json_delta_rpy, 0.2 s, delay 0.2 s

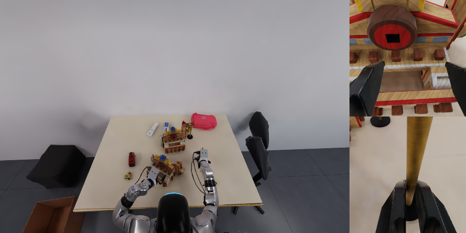R 450 -199 72, 86 -2 -52, -2 -100 0, 9. L 291 84 118, 73 -48 -49, -54 -84 2, 66. Camera -61 -8 1004, 70 1 -72, 2 -100 1

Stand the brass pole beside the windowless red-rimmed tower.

{"right": {"position": {"x": -0.1, "y": 0.0, "z": 1.1}, "grip": 0.00}, "left": {"position": {"x": 0.2, "y": -0.3, "z": -0.1}, "rotation": {"roll": 0.0, "pitch": 0.3, "yaw": 0.1}, "grip": 0.82}}
